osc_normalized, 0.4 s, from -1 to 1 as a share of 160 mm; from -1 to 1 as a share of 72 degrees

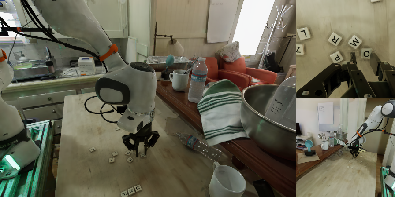R 442 -218 28, 0 2 -100, 98 -19 0, 30. Camera 283 -593 477, 39 80 -46, 90 -43 3

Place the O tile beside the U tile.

[0.001, 0.001, -0.003, 0.000, 0.000, 0.000, 0.32]
